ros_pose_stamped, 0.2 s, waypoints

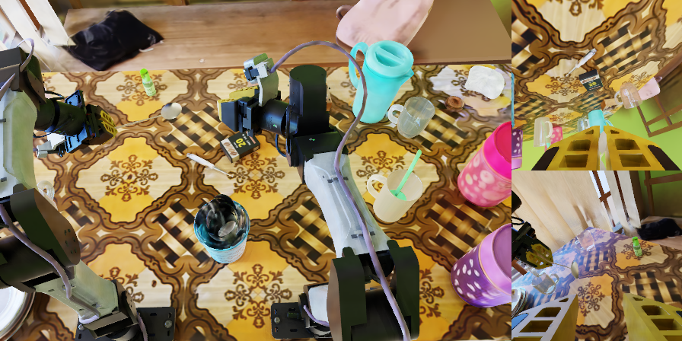R 355 -29 300, 54 81 -22, 73 -58 -36, 35. L 344 214 234, 33 -48 -81, 93 29 21, 2. Camera -121 -70 878, 49 -1 -87, -3 -100 -1
right_pose: {position: {x: 0.3546, y: -0.0293, z: 0.3002}, orientation: {x: -0.745, y: -0.237, z: -0.484, w: 0.393}}
right_gripper: {position: 0.0349}
left_pose: {position: {x: 0.3438, y: 0.2137, z: 0.2341}, orientation: {x: 0.590, y: 0.747, z: -0.089, w: 0.292}}
left_gripper: {position: 0.0024}

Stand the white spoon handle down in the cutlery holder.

right_pose: {position: {x: 0.3535, y: -0.0251, z: 0.3069}, orientation: {x: -0.732, y: -0.247, z: -0.492, w: 0.401}}
right_gripper: {position: 0.0340}
left_pose: {position: {x: 0.3559, y: 0.1702, z: 0.2287}, orientation: {x: 0.552, y: 0.715, z: -0.191, w: 0.385}}
left_gripper: {position: 0.0000}
